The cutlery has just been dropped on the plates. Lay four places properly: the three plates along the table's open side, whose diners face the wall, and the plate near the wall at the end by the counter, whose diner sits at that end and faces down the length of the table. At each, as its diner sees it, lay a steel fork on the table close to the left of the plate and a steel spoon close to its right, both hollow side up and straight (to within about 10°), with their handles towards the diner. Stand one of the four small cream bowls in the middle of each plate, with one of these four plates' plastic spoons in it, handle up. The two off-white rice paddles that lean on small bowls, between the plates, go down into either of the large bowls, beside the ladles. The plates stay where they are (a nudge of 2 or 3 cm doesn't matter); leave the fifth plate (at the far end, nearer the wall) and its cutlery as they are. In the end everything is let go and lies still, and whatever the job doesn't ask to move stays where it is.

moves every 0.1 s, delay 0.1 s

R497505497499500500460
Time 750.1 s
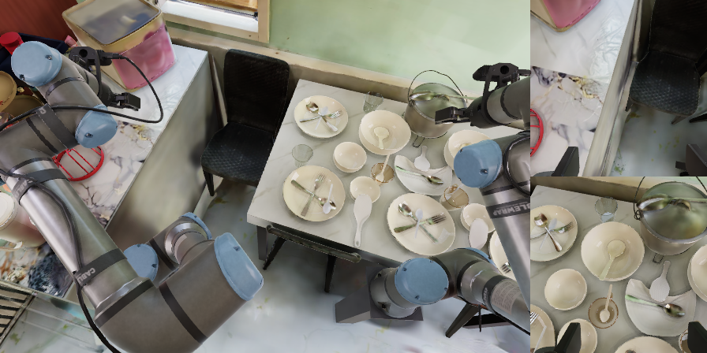C561 R625662380503587549600500493087 L400662393502587549600500497087

R494509494498500500460
R487522486495501500460
R482530480493502501465
R473545471490502501480
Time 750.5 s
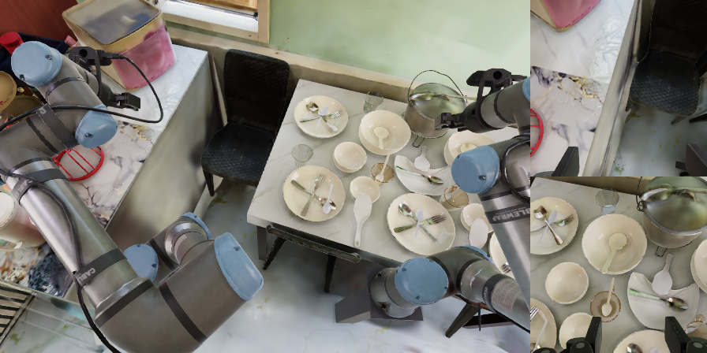C561 R621668376503590544600500492046 L400662393502587549600500497087

R468552466488502501490
R464560461487502501500
R464560460486503501500
R463561460486503501500
